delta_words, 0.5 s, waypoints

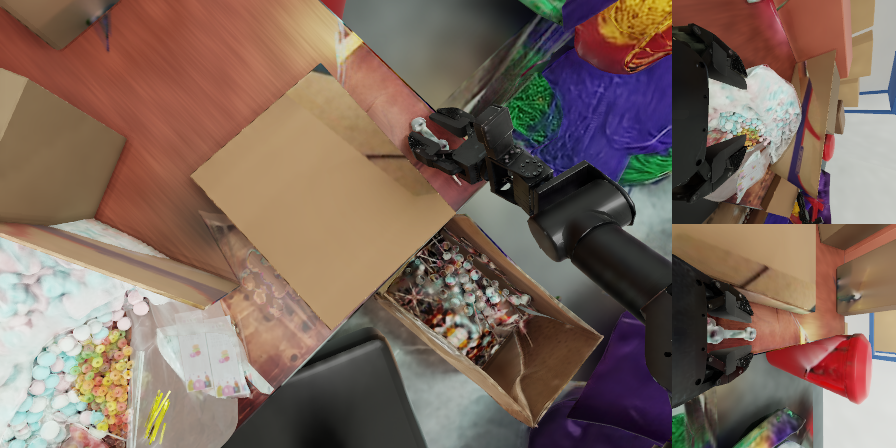R 234 811 230, -52 65 56, 74 0 68, 44. L -499 572 -367, 4 57 82, 100 -2 -3, 82. Camera 841, 8 100 5, 100 -8 0

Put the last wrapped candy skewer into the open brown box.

R left 2 down 7 away 2 tipaway 0 close 11
